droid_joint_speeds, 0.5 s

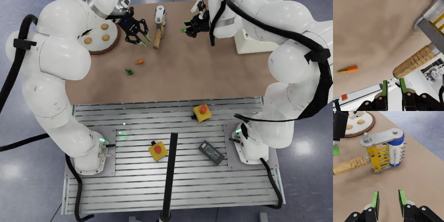R joints -106 -1 132 -137 100 152 -123, 512 -108 99, 37 70 -62, 88 -47 -1, 40. L joints -47 14 32 -117 -54 104 -17, 447 89 90, -39 -63 -67, 61 -72 33, 28. Camera -219 21 1083, 29 -1 -96, -6 -100 -1

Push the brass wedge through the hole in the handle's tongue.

[0.00, 0.00, 0.00, 0.00, 0.00, 0.00, 0.00, 0.54, -0.12, 0.04, 0.02, 0.16, 0.35, -0.09, -0.79, 0.68]
